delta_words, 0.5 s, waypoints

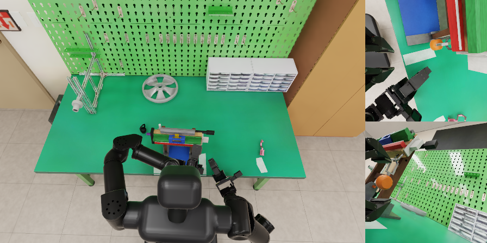R 174 1330 562, -45 -32 83, 18 88 44, 70. L 85 1238 463, 25 89 37, 94 -14 -31, 29. Camera 1428, 0 84 54, 100 0 0

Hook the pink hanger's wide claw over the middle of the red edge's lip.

R right 111 down 10 away 7 tipnear 6 cw 9 tipright 23 close 9 L right 0 tipaway 0 open 1
